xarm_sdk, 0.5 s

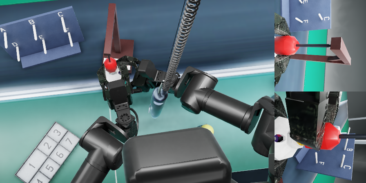R 474 109 139, 39 85 -36, 91 -42 1, 80. L 468 98 230, 93 14 -34, 15 -99 0, 40. Camera 69 50 1217, 29 -3 -96, -11 -99 0
right.set_servo_cartesian([473.6, 108.8, 139.0, 178.5, -68.9, 66.6])
right.set_gripper_position(718)
left.set_servo_cartesian([467.8, 98.5, 230.2, -179.9, -70.4, 8.7])
left.set_gripper_position(358)

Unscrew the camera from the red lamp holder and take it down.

right.set_servo_cartesian([474.6, 111.4, 145.7, 179.9, -69.9, 62.4])
right.set_gripper_position(590)
left.set_servo_cartesian([468.8, 99.0, 230.3, -179.6, -70.4, 21.8])
left.set_gripper_position(246)
